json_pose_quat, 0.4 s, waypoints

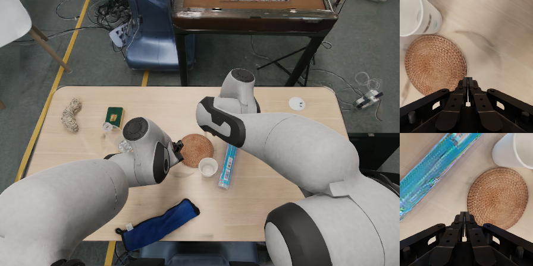R 601 -61 78, -11 18 -98, -53 82 21, 1. L 494 103 77, 10 -18 -98, -53 83 -21, 1. Camera 236 -10 891, 40 1 -91, 4 -100 0
{"right": {"position": [0.601, -0.061, 0.078], "rotation": [0.030, 0.280, -0.954, -0.102], "gripper": 0.001}, "left": {"position": [0.494, 0.103, 0.077], "rotation": [0.025, -0.278, 0.955, -0.100], "gripper": 0.001}}

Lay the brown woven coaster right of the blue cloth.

{"right": {"position": [0.596, -0.063, 0.047], "rotation": [0.031, 0.281, -0.954, -0.102], "gripper": 0.000}, "left": {"position": [0.490, 0.103, 0.047], "gripper": 0.000}}
